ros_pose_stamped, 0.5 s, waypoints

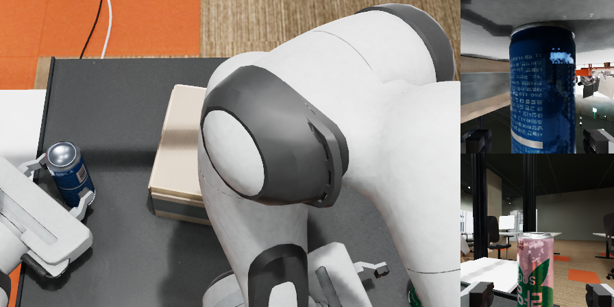R 247 -220 88, 32 -95 0, -95 -32 -1, 75. L 440 250 82, 76 -65 3, 65 76 2, 75. Camera -44 5 1000, 50 0 -87, -1 -100 0
right_pose: {position: {x: 0.2467, y: -0.2202, z: 0.0877}, orientation: {x: 0.574, y: -0.415, z: 0.574, w: 0.410}}
right_gripper: {position: 0.0754}
left_pose: {position: {x: 0.4400, y: 0.2496, z: 0.0822}, orientation: {x: 0.247, y: 0.653, z: -0.240, w: 0.675}}
left_gripper: {position: 0.0747}

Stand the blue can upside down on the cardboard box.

right_pose: {position: {x: 0.2469, y: -0.2201, z: 0.0878}, orientation: {x: 0.574, y: -0.415, z: 0.574, w: 0.410}}
right_gripper: {position: 0.0753}
left_pose: {position: {x: 0.4538, y: 0.2444, z: 0.0774}, orientation: {x: 0.231, y: 0.666, z: -0.238, w: 0.668}}
left_gripper: {position: 0.0750}
